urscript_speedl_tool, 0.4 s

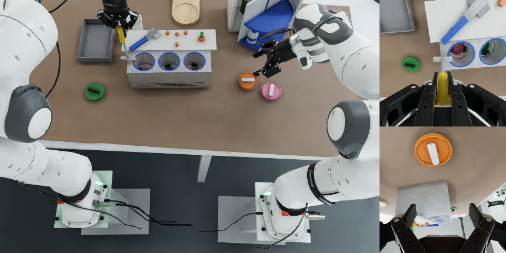R 257 950 634, -71 70 -1, -9 -10 -99, 87. L -228 822 679, -1 99 -12, 100 0 -8, 18. Camera 1094, 1 93 37, 100 -1 0

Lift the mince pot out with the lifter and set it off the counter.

speedl(in_tool([0.040, 0.058, 0.019, -0.09, -0.20, -0.23]), a=5) # right
rq_move(0) # right
speedl(in_tool([0.015, 0.042, -0.007, 0.03, -0.14, -1.46]), a=5) # left
rq_move(254) # left
